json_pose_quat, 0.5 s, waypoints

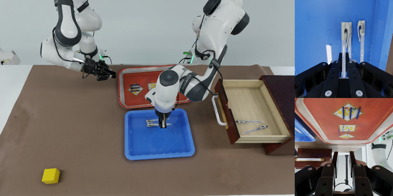R 373 -188 158, -8 83 -56, -100 -10 0, 20. L 609 57 47, 0 0 -100, -100 -3 0, 9. Camera 1049 -38 875, -59 3 -81, 2 100 2
{"right": {"position": [0.373, -0.188, 0.158], "rotation": [0.316, -0.654, 0.593, 0.349], "gripper": 0.020}, "left": {"position": [0.609, 0.057, 0.047], "rotation": [0.001, -0.716, 0.698, -0.002], "gripper": 0.009}}

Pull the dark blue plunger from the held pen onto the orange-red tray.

{"right": {"position": [0.374, -0.188, 0.158]}, "left": {"position": [0.619, 0.056, 0.018], "rotation": [0.004, -0.722, 0.692, 0.002], "gripper": 0.000}}
